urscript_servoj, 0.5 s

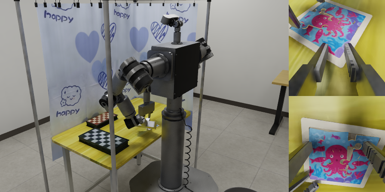R joints 143 -104 -13 61 58 -72 -91, 289 -88 27, 1 0 -100, -8 -100 -1, 60. L joints -130 -102 -108 -54 52 41 -146, 226 -34 18, 26 -75 -61, -94 -33 0, 20. Camera -761 1381 901, 55 -76 -34, -81 -59 0
servoj([2.4963, -1.8219, -0.2240, 1.0695, 1.0129, -1.2520, -1.5802]) # right
rq_move(58) # right
servoj([-2.2624, -1.7726, -1.8934, -0.9458, 0.9027, 0.7226, -2.5540]) # left
rq_move(190) # left

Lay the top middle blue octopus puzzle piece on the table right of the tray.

servoj([2.4890, -1.8276, -0.2317, 1.0531, 1.0136, -1.2402, -1.5882]) # right
servoj([-2.2623, -1.7740, -1.8912, -0.9494, 0.8817, 0.7189, -2.5413]) # left
